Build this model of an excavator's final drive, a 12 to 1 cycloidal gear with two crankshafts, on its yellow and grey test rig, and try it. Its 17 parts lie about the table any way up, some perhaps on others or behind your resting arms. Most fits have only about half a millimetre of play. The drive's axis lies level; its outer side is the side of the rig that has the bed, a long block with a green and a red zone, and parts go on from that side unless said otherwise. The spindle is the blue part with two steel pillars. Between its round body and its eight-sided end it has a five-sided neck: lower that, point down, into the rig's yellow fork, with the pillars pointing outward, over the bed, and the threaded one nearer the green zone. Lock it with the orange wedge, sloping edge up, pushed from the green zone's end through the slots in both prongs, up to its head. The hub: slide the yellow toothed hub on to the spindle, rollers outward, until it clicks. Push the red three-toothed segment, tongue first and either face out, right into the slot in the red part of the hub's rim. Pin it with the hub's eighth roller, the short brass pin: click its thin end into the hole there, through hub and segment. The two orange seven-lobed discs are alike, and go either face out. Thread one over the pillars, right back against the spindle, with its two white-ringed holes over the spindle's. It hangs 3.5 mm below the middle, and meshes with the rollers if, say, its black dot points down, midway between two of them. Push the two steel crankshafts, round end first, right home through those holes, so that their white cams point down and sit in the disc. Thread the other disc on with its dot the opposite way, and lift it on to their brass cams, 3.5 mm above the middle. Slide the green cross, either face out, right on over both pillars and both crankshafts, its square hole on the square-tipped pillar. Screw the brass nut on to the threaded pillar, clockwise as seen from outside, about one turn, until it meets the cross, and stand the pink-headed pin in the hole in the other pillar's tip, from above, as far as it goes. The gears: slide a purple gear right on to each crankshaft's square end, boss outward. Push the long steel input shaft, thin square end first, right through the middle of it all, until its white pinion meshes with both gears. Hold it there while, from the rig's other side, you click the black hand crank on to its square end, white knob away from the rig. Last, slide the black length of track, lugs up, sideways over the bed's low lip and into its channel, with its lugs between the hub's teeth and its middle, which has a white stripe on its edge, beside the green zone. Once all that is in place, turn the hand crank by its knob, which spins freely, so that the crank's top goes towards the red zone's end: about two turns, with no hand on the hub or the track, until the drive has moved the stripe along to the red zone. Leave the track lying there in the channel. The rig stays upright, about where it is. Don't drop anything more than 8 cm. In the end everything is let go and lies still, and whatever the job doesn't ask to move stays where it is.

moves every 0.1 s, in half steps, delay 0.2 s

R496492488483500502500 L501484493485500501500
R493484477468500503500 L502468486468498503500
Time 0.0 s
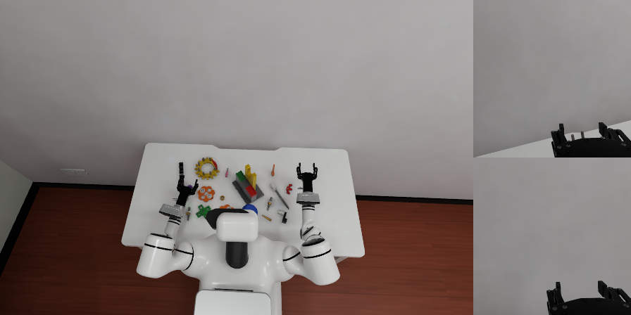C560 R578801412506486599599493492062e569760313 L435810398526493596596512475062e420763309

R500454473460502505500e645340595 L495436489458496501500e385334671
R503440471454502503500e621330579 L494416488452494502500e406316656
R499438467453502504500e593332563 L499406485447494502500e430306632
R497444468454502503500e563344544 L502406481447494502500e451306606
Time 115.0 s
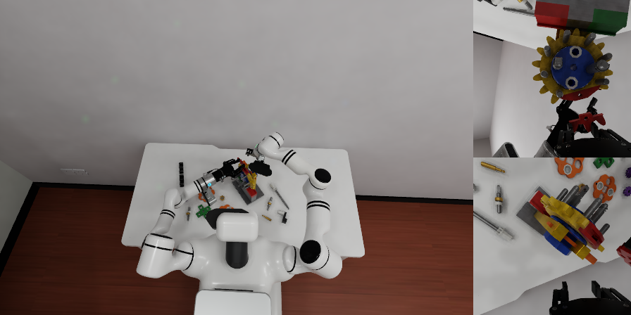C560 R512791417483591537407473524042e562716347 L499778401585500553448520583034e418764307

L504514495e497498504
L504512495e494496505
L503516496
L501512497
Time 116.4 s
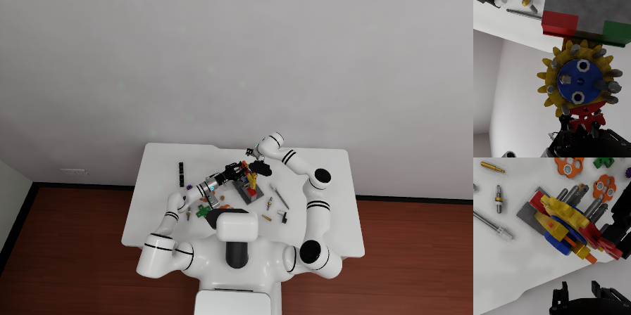C560 R512791417483591537407473524042e562716347 L501784400585499553448520583034e420765307

L500504500e489496505
L496504502
hold
hold
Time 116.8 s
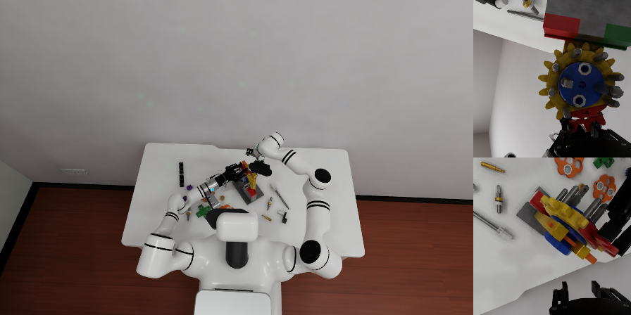C560 R512791417483591537407473524042e562716347 L501785399584498553448521583034e420764307

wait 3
L502504499
L502508499
L503508496
L504508495
L504510495
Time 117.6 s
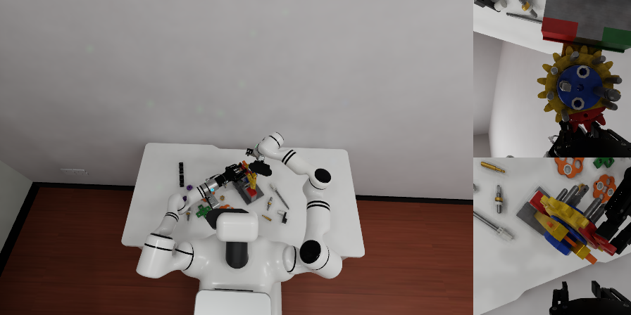C560 R512791417483591537407473524042e562716347 L501786399584499554448520583034e420764307

L504510495e495498503
L504504498e493496504
hold
hold
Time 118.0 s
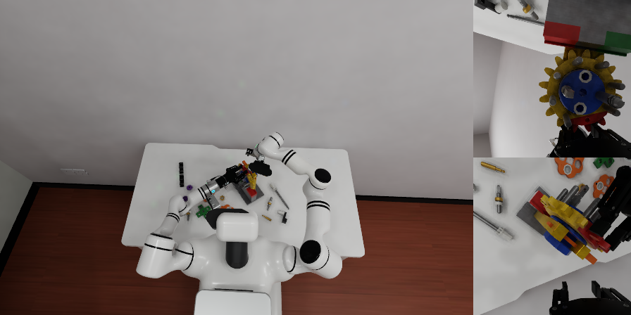C560 R512791417483591537407473524042e562716347 L502787398584498554448520583034e420764308

hold
L500502500501500502514
L500502500501500502508
L500502500500500500506
hold
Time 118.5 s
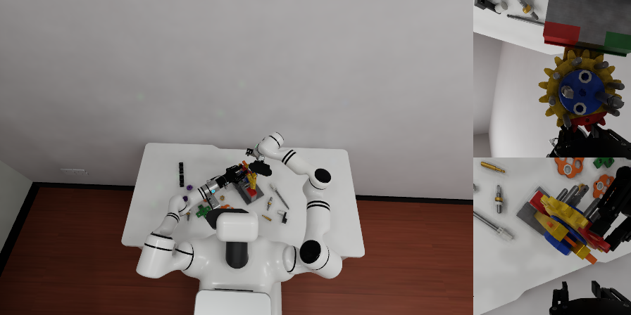C560 R512791417483591537407473524042e562716347 L502788399584499554448520583043e420764308

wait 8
L496500497
L493500495
L490500494
L490504494
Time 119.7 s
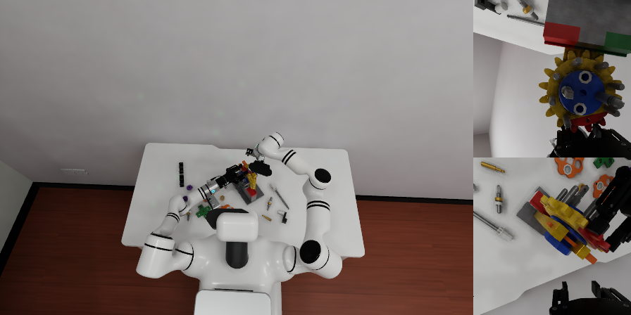C560 R512791417483591537407473524042e562716347 L502787398584498554448520583042e419764308

L482504487
L475504481
L473506482e470494486
L486506489e477494494
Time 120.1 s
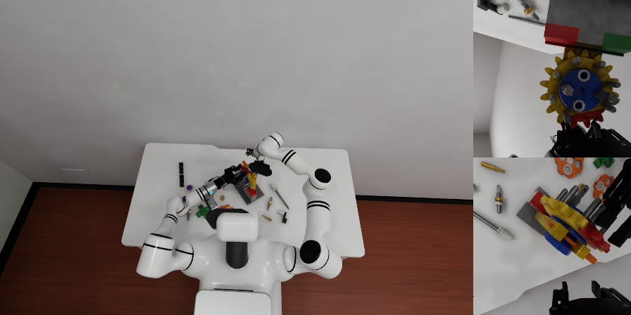C560 R512791417483591537407473524042e562716347 L499787397584498554448520583042e418764306

L484506495
L485504492
L486504489
L487504488
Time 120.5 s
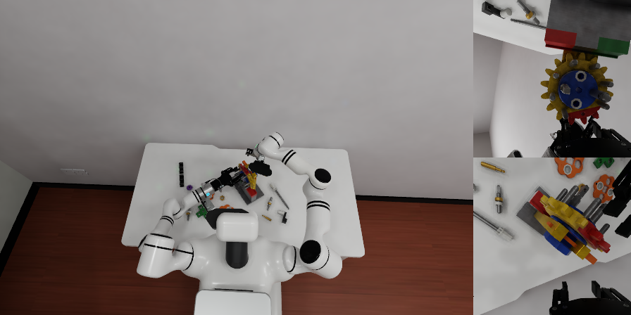C560 R512791417483591537407473524042e562716347 L495787395584498554448520583042e414763304

L486504489
L486504489
L489504492
L495504496
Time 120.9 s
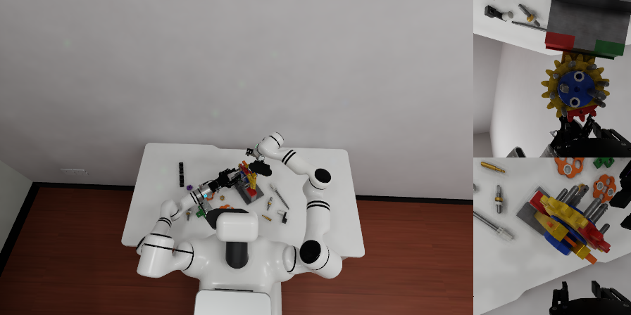C560 R512791417483591537407473524042e562716347 L493787393584498554448520583042e413763303

hold
hold
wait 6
R517500485500488496476 L502486526500498504500
R535502471498478492476 L502472553503498510500
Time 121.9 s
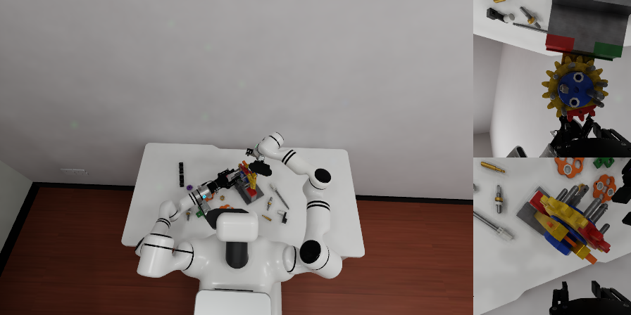C560 R512791417483591537407473524042e564716347 L492788392584498554448520583042e412762304

R544504468495480491484 L504464561505498511500
R544504468495482491500 L502466562505496511500
R543504465496478488500 L503464563505496511500
R544504467496480488500 L504464561505496509500
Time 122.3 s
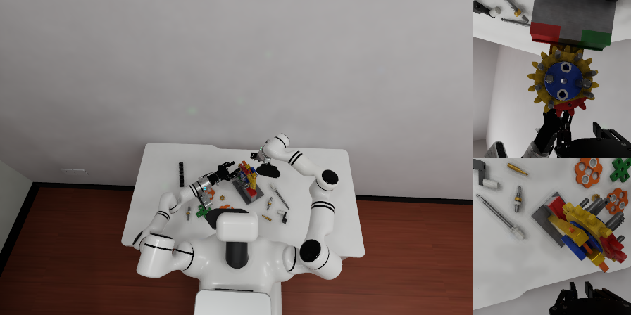C560 R518791411482593533403478509018e570716345 L493783403583503556445516582042e410760309

R542504467495480491500 L505464563505496511500
R542504467495478491500 L504464565505496511500
R540504468497480490500 L504466561505498511500
R536508466497480490500 L502466562504498512500
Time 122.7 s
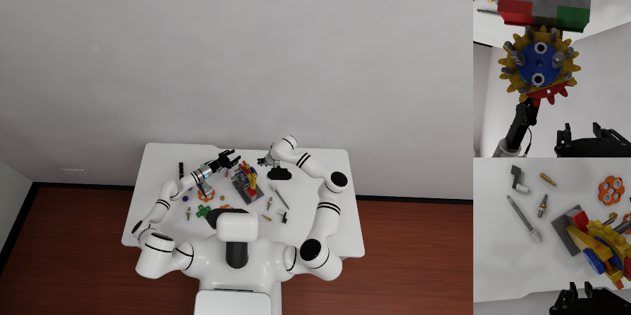C560 R526792404485595528401486493018e576715343 L494776416581508558441510580042e409755319

R536512461495478491500 L502464566504496512500
R534512465495480491500 L504466561505496511500e518474545
R534520456495476491500 L505482531503498505500e515490521
R533528445495468489500 L505492509
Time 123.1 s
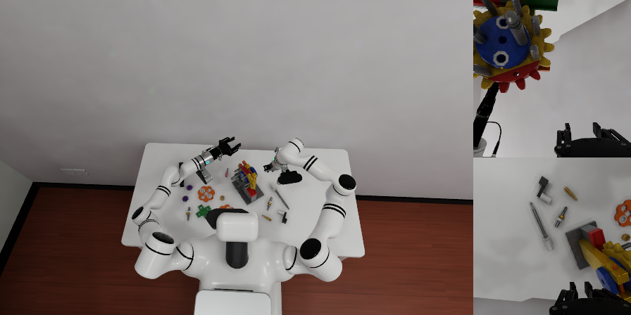C560 R533794397487596523403492478018e582715340 L493769428579512560439504579042e410749327

R529538443494468488500 L504500500
R518542443493470490500
R510530463495482494500
R505534466497484495500
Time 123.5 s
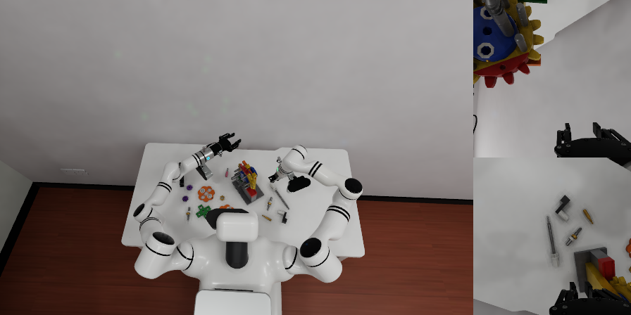C560 R538801385490598517411498455018e586717337 L494769429578513561438504579042e411748329

R498544456497476495500
R497544454495478494500
R493544459495478496500
R488550454495476496500
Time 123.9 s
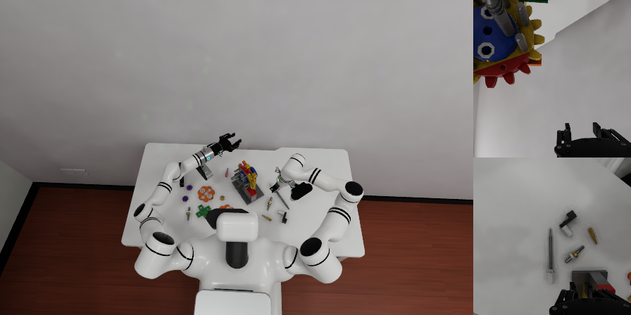C560 R538809377492599512417500444018e587720336 L494769429579513561439504579042e411748329

R491554451493478495500
R487552453494476496500
R487552453495476496500e489538492
R489550456495478496500
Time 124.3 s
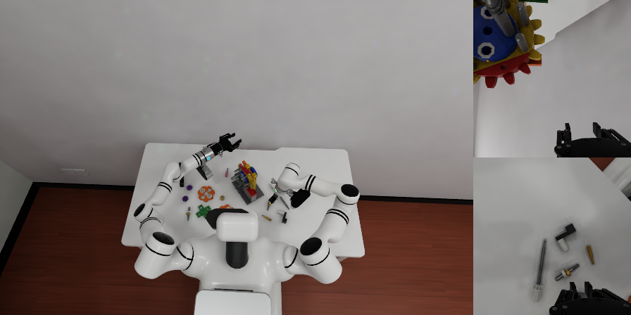C560 R537818369493599508427501432018e586725335 L494769429579513561439504579042e411748329

R492532471496486497500
R494524479497490499500
R494526479499488498500
R494526476496490497500
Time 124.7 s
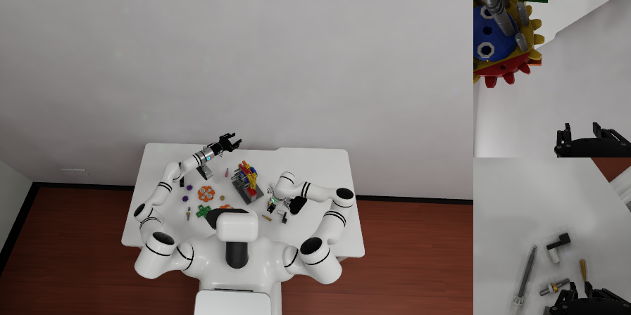C560 R535826362495600505436500423018e584730334 L494769429579512561439504579042e411748329

R493520481497490499500
R495516487499492498500
R497512490
R497512490499496498500
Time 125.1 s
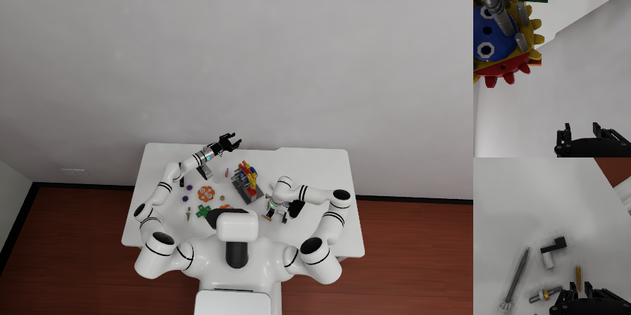C560 R534831358497600503443500418018e583733334 L494769429579512561439504579042e411748329

R496512488499494498500
R497512490499494498500
R498510492
R500506496
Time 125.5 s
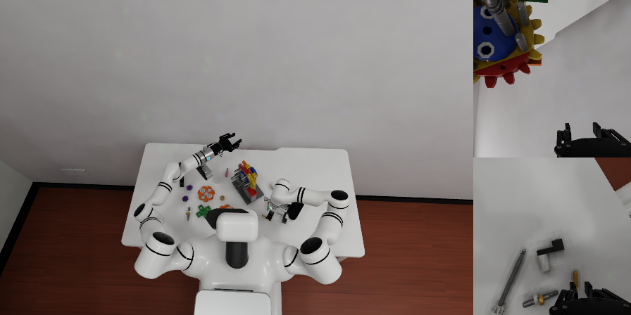C560 R534833356498600502445500416018e582734334 L494769429579512561439504579042e411748329

hold
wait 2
R497518499
R497532499
R499524498
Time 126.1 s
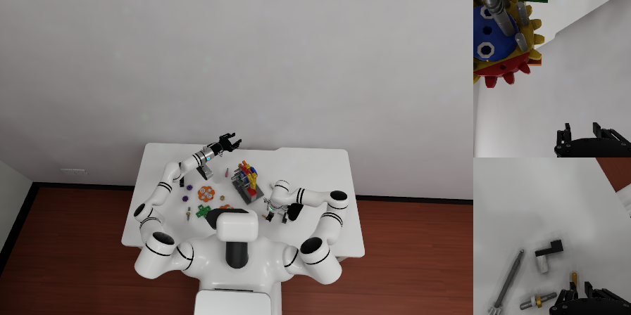C560 R533835355498600502446501416018e581735334 L494769429579512561439504579042e411748329

R500520500
R501522502
R500520500
R497516499
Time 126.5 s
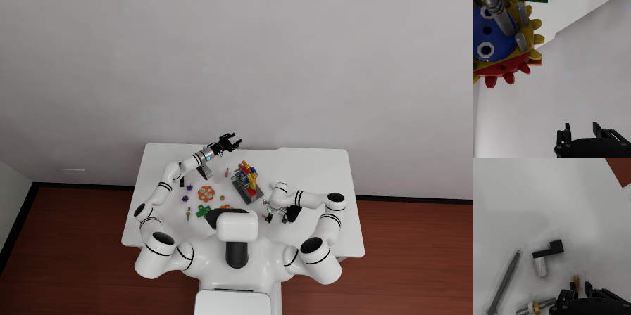C560 R533840355498600502446500416018e580738333 L494769429579512561439504579042e411748329

R500516500
R500510500
R500510500
R500512500
